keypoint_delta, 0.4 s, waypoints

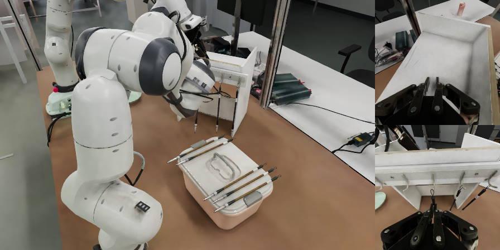R 48 603 1014, 31 69 66, 90 1 -43, 6. L 90 544 1210, 50 86 -7, -11 -1 -99, 23. Camera 878, 0 62 79, 100 1 0

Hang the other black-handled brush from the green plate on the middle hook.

R507507509505501497495501502 L505526504497502497499501506
